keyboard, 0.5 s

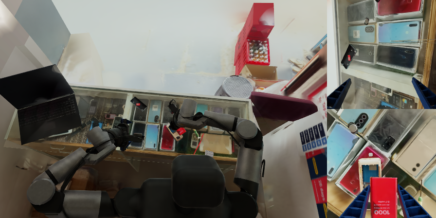R 64 1111 423, -12 98 17, 83 0 56, 45. L -204 1034 359, 27 85 46, -4 49 -87, 101. Camera 1172, -2 90 43, 100 2 0

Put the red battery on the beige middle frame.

R> a22 f21 s4 x11
